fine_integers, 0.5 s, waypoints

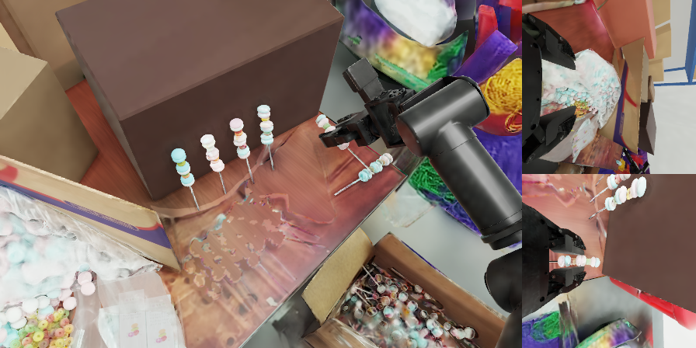R 573 -430 63, 53 19 -83, 34 -94 1, 27. L 263 434 265, 75 -32 -58, -40 -92 0, 82. Camera 142 -48 853, 43 -21 -88, -36 -93 4
57262,-43018,6274,-28696,-5085,-8857,2708,26271,43396,26538,25824,-5406,13375,8240

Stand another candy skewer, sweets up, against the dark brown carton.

58277,-38963,11489,-26275,-4201,-14304,2515,26271,43396,26538,25824,-5406,13375,8240
